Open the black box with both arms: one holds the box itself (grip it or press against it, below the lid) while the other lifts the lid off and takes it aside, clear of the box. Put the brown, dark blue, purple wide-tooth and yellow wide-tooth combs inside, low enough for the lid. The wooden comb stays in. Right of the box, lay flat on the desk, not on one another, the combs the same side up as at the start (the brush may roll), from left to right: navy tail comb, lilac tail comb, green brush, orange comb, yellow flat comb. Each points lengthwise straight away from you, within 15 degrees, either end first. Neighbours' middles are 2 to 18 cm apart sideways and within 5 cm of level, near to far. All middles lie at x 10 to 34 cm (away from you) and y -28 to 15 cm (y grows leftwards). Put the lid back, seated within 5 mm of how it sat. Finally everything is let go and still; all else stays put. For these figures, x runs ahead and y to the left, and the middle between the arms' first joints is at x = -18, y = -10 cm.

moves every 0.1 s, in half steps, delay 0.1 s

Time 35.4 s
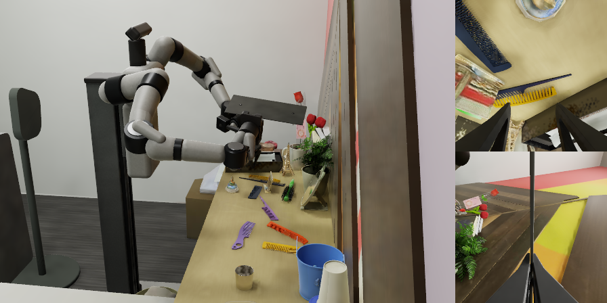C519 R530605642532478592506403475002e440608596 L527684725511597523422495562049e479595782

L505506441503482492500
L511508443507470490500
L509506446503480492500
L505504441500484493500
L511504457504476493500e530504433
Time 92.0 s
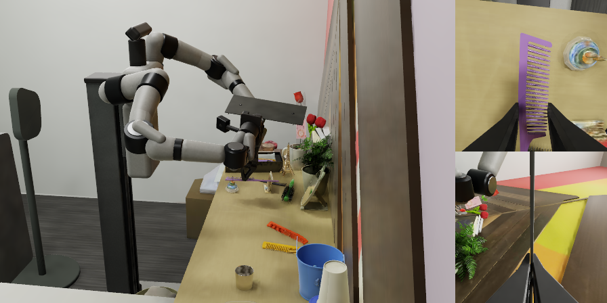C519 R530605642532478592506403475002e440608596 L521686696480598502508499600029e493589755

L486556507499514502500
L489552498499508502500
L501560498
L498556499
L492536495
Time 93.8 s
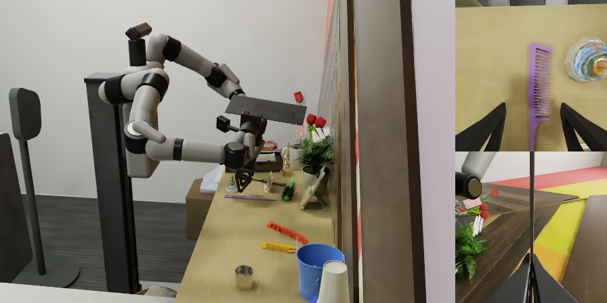C519 R530605642532478592506403475002e440608596 L519691695480598502516501599058e493594752

L499504509
L498504506
L498502506
L498502506
L499502504
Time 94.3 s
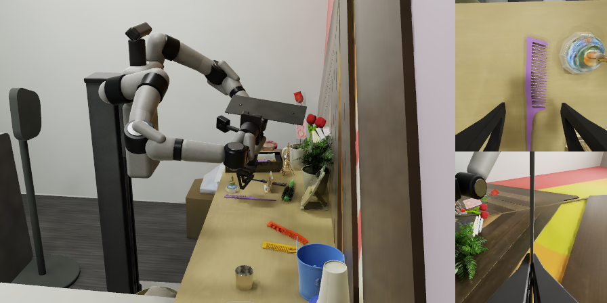C519 R530605642532478592506403475002e440608596 L519692696480598503516500599058e493592753

hold
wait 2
L504502498499498497500e500502500
L517506492503496492500e501506498
L535510483504492486500e501514491
L555512474507486478500e503522485
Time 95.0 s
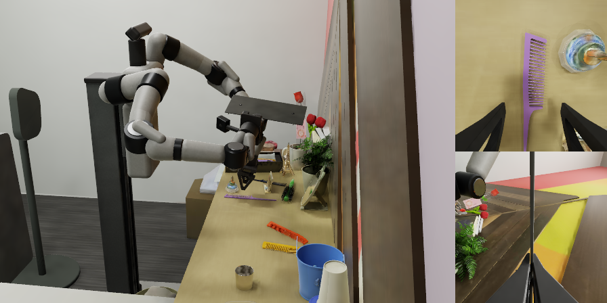C519 R530605642532478592506403475002e440608596 L522693696484599505511497599058e493594752

L572510463507482471500e504526479
L585508462508476469500e504532476
L591504464509470468500e501538472
L591498467509462465500e500540471
L586494471508456467500e498542470
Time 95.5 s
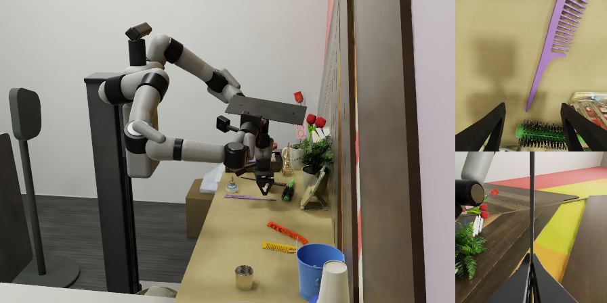C519 R530605642532478592506403475002e440608596 L544694688510599513484489598058e494601747

L581488479505452470500e498544467
L574484489505446474500e496544466
L560484499504442476500e494544465
L546488506502440482500e491542466
L530492513499440487500e490540467
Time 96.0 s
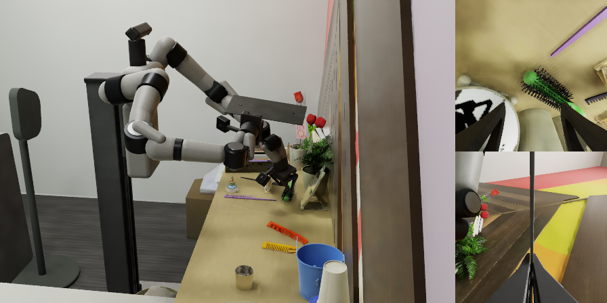C519 R530605642532478592506403475002e440608596 L562690687523594526437494578058e493611740

L520494518498440489500e489536469
L506500520497442493500e490532472
L497504519497448498500e489528473
L493504517496454499500e491524477
L491506513496462499500e492518480
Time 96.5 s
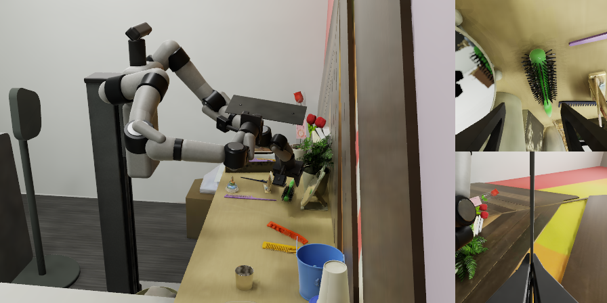C519 R530605642532478592506403475002e440608596 L564689693514593533407500538058e490619734

L490506508497472501500e493514486
L493504503500484500500e495508489
Le499502494
hold
hold
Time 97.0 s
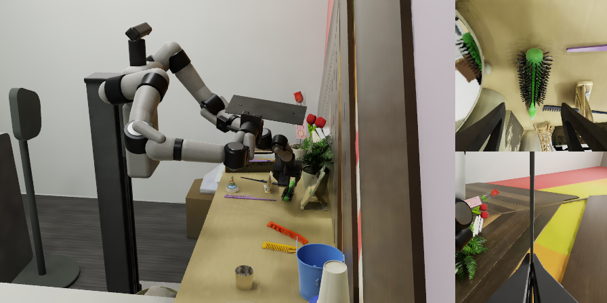C519 R530605642532478592506403475002e440608596 L563690694509594534403500525058e489621731

L503498502
L503498502
L503498502
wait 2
L498502489
L494508477
L495534478
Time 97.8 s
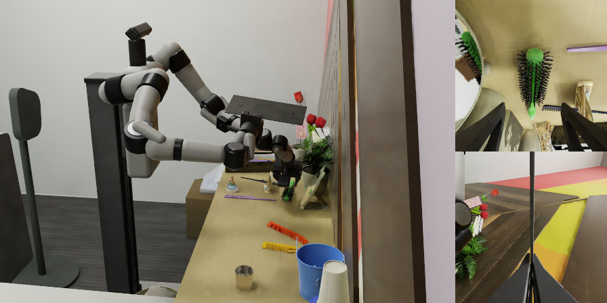C519 R530605642532478592506403475002e440608596 L562690693509593535403500525058e489621729

L499556487e498490463
L497558498e500486467
L496540495
L504526491
L504512483497506498495
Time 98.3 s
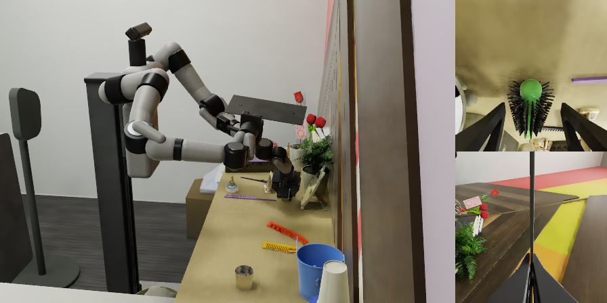C519 R530605642532478592506403475002e440608596 L562701693508593535403500523058e489619722

L500506488497504501495
L500502493498504499492
L502502497498502499492
L502502494498502499492
L502502497498502499492
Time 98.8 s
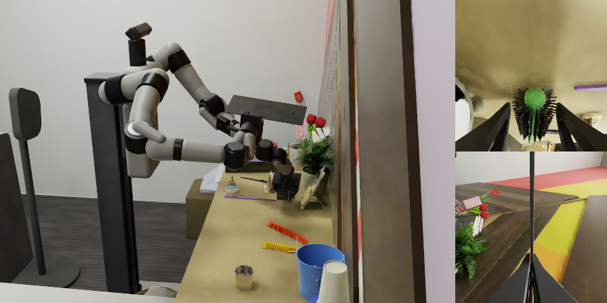C519 R530605642532478592506403475002e440608596 L562702692509594534403500524045e489618720

L499502497500502500492
L501500498500502500492
L501500498500502500492
L500500500500500500492
L500500500500500500492
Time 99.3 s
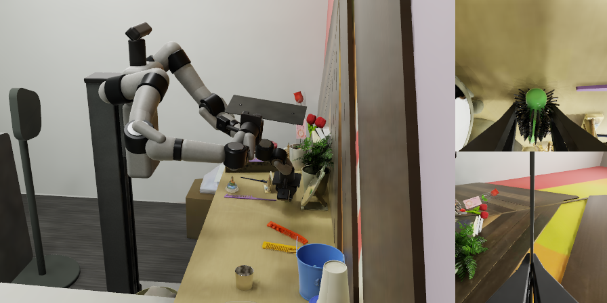C519 R530605642532478592506403475002e440608596 L562702692509594534403500525029e489618720

L500500500500500500492
L500500500500500500492
L500500500500500500492
L500500500500500500495
L500500500500500500495
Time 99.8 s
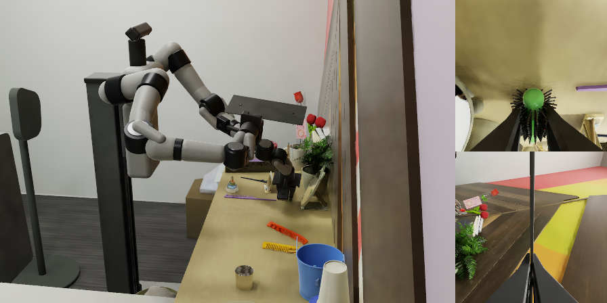C519 R530605642532478592506403475002e440608596 L562702692509594534403500525023e489618721

L500490500500500500506
L500480500
L499466502
L503454509
L503468509e510482521
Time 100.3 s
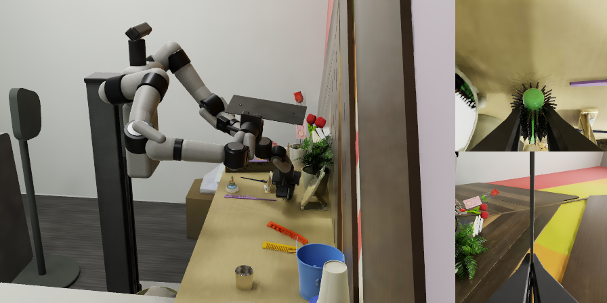C519 R530605642532478592506403475002e440608596 L562697690509594533404500527023e489619723

L503486507e507482507
L503496509
L503498507
L504498505
L502498504
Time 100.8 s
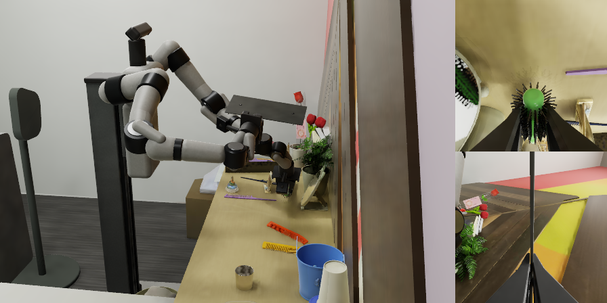C519 R530605642532478592506403475002e440608596 L561695691508594533403499526023e490617725

L503498502
L503498502
hold
hold
hold
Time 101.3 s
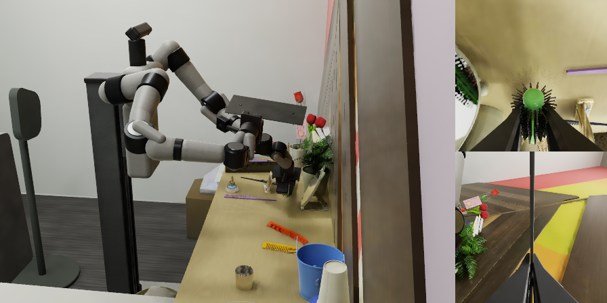C519 R530605642532478592506403475002e440608596 L562695691509594533403500525023e490617725

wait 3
L486492474
L474482449
L474486449
L465484451499516502500
L453484455499526502500e503494528
L444492465499534504500e507488543
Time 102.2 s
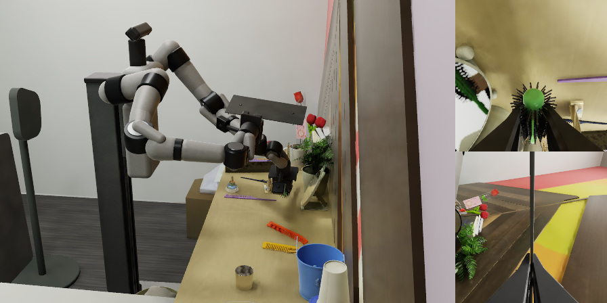C519 R530605642532478592506403475002e440608596 L554692679513594532406501535023e490616725

L457488479502536501500
L461488486501538498500
L451496487501540503500
L449502498501540503500e508478550
L451504509501538503500e508470550
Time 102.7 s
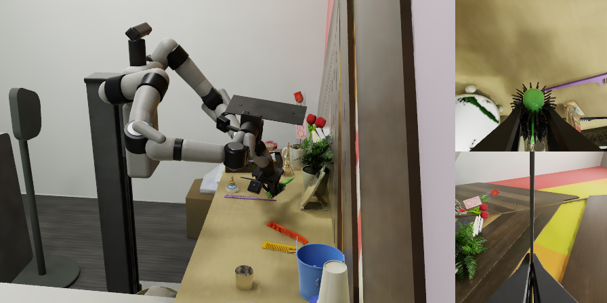C519 R530605642532478592506403475002e440608596 L543689675523594526423501563023e491614737

L453502513502538501500
L453504513502538501500
L446508513502540501500
L444510513501540503500
L448506514501540503500
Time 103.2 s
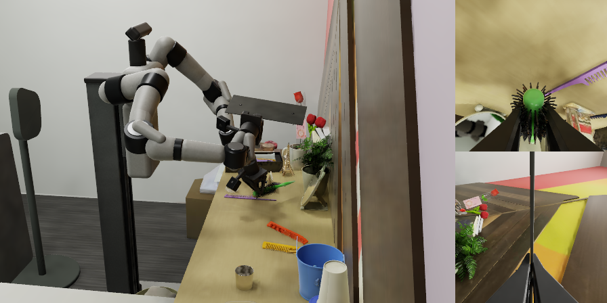C519 R530605642532478592506403475002e440608596 L531690677530594517448501586023e491609748

L449506512502540501500e500470533
L446506513502540501500e499468531
L445504511502538504500
L447504511501538503500
L447508511502540501500
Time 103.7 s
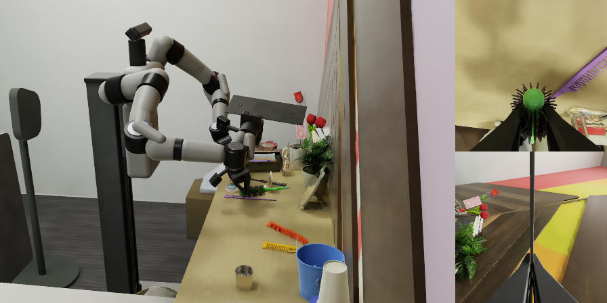C519 R530605642532478592506403475002e440608596 L519691679534594506480501598023e490603756

L446514513502540501500
L447516511502540501500
L452536511502536501500
L458554509502530501500
L472542506501516503500
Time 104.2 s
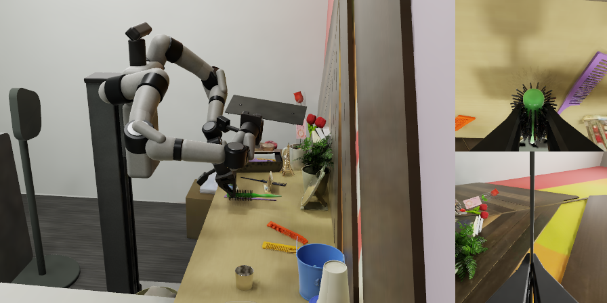C519 R530605642532478592506403475002e440608596 L510697681536593496512500599023e489600759

L481528504502506504500
L486520496
L489516495501502503523
L489510498501502503523
L487504498501502503515
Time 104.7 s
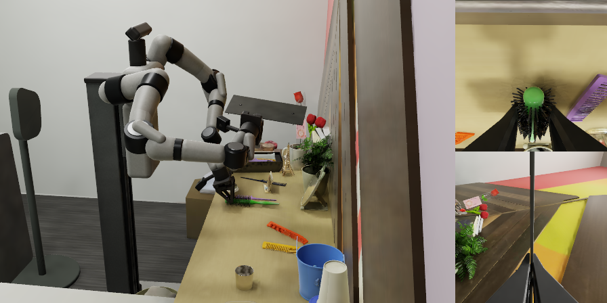C519 R530605642532478592506403475002e440608596 L508701682535594496513500599043e489602759

L488504500
L488504500
L488504500
L491504499
L493494500
L494482501
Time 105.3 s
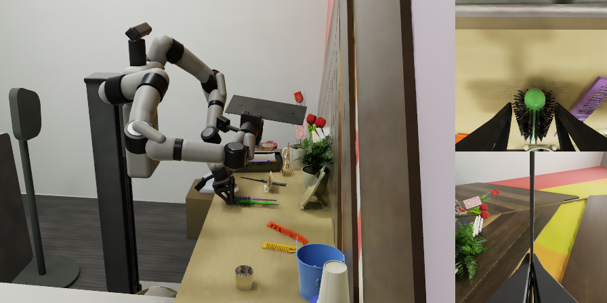C519 R530605642532478592506403475002e440608596 L508701681534594495514500599044e489601759

L497450501
L503424507
L511444509
L512478508
L503500509
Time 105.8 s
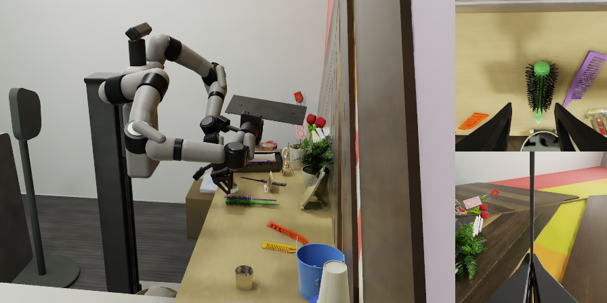C519 R530605642532478592506403475002e440608596 L507690679534594493515502599044e490596761

L501502510
L501502510
L501502510
L500502507
hold
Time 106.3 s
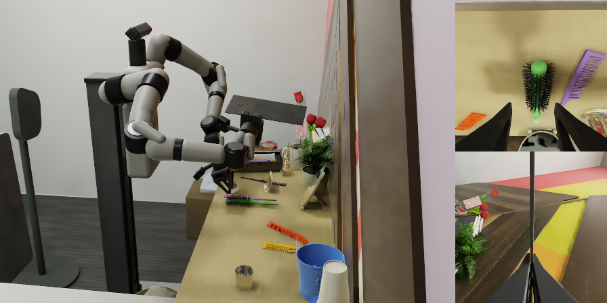C519 R530605642532478592506403475002e440608596 L507690680534594494515501599044e489594762

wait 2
L515484524501504503500
L530466549501510506500
L549460561499510502500
L555464555497508501500
L531480537498506503500
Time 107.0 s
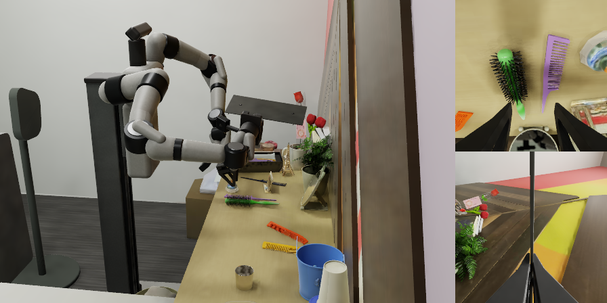C519 R530605642532478592506403475002e440608596 L513686692530595495522499598044e487587768

L532490538498506503500
L540494548498508503500
L539496542500506500500
L541496544500506500500
L541498544498510503500
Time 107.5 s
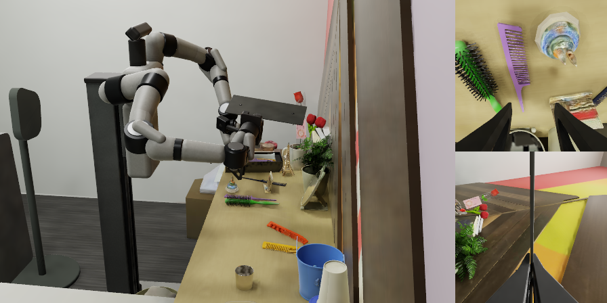C519 R530605642532478592506403475002e440608596 L518686703525597494528499596044e484581773

L540496538499506502500
L542498545500506500500
L540500545499510502500
L537498539500508500500
L539496542500506500500
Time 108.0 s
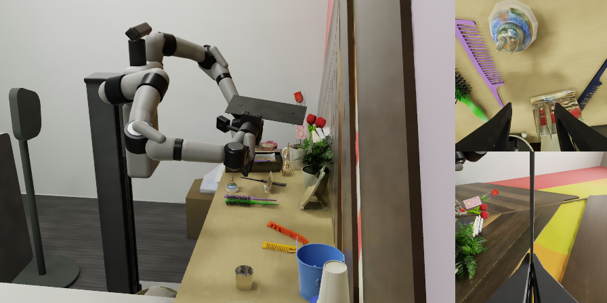C519 R530605642532478592506403475002e440608596 L527687716521598495533498594044e483580774

L541498546498510503500
L539498540500506500500
L534500536500506500500
L527502532498510503500
L535500537499506502500
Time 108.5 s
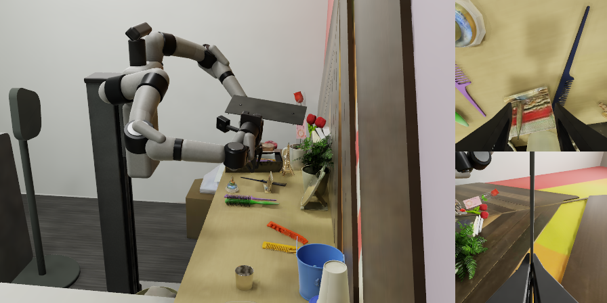C519 R530605642532478592506403475002e440608596 L534687728518598494539498592044e483579775

L521500519
L512508508497506501500
L511512505497506501500
L513512509
L511510505499504502500
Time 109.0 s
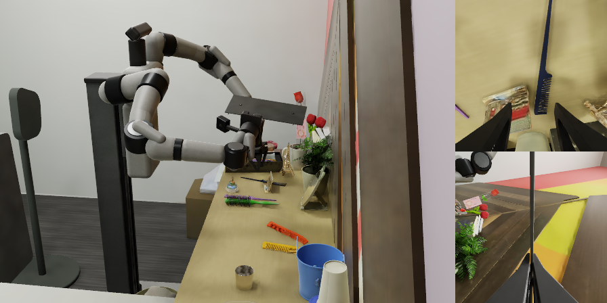C519 R530605642532478592506403475002e440608596 L538689734517598494541498591044e484580774

L509508501
L508506498
L507504497
L508504498497504501500
L507504500
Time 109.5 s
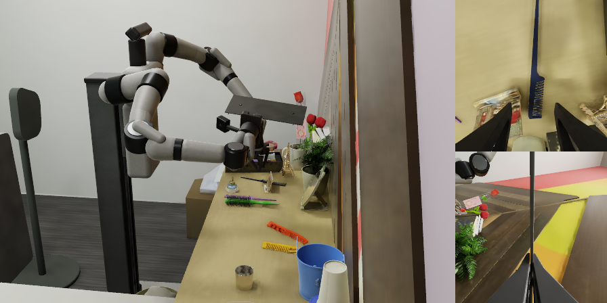C519 R530605642532478592506403475002e440608596 L539691736516599494543498590044e484582774

L507504497
L504502493
L504500491
L504498491
L503498492
